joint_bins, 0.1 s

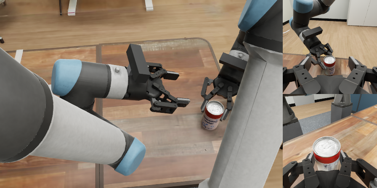R joints -205 -57 100 -71 -79 -174, 397 -234 60, -71 54 -46, 61 79 0, 50. L joints -222 -72 137 -216 -127 18, 375 -109 213, 11 -91 -39, -99 -12 1, 78. Camera -37 30 740, 61 -6 -79, -10 -99 0

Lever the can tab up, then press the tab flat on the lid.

128 128 128 128 128 128 30 128 127 128 129 128 128 254
